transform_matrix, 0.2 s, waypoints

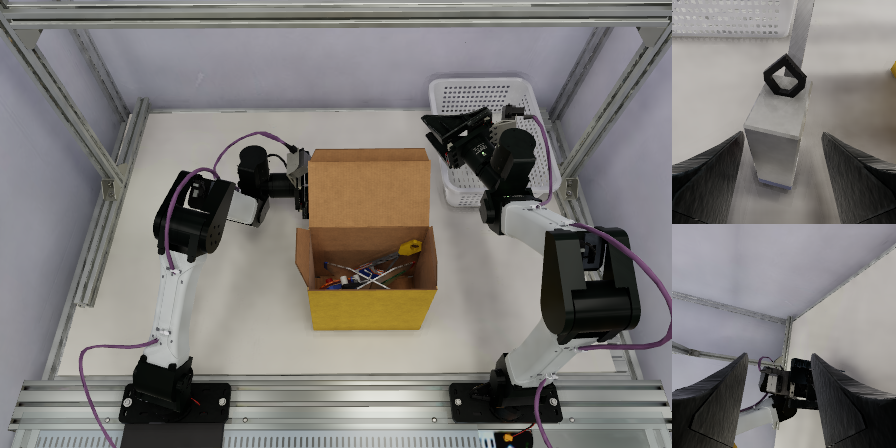R 473 -180 255, 89 45 -2, 13 -31 -94, 56. L 453 12 56, 5 -100 -4, -100 -5 1, 69. Camera -167 1 954, 51 1 -86, 0 -100 -1
right matrix: 0.431 0.134 0.892 0.473 -0.838 -0.308 0.451 -0.180 0.335 -0.942 -0.021 0.255; gripper: 0.056
left matrix: 0.016 -0.999 0.047 0.453 -0.034 -0.048 -0.998 0.012 0.999 0.014 -0.035 0.056; gripper: 0.069

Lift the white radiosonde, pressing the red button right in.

right matrix: 0.432 0.134 0.892 0.473 -0.838 -0.307 0.452 -0.180 0.334 -0.942 -0.020 0.255
left matrix: 0.016 -0.998 0.061 0.456 -0.032 -0.062 -0.998 0.013 0.999 0.014 -0.033 0.056; gripper: 0.070
